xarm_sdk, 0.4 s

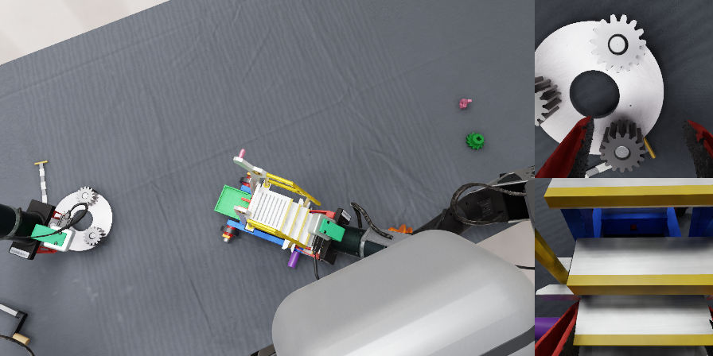R 265 -49 48, 60 57 -57, 68 -73 -1, 72. L 487 431 68, -12 -13 -98, -73 68 0, 59. Camera 217 68 923, 21 -10 -97, -44 -90 0
right.set_servo_cartesian([264.6, -48.7, 48.4, -178.8, -55.6, 41.9])
right.set_gripper_position(676)
left.set_servo_cartesian([487.0, 430.9, 67.7, 179.8, -10.1, -132.9])
left.set_gripper_position(557)

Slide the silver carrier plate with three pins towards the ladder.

right.set_servo_cartesian([263.4, -50.6, 45.4, -180.0, -55.9, 42.1])
right.set_gripper_position(294)
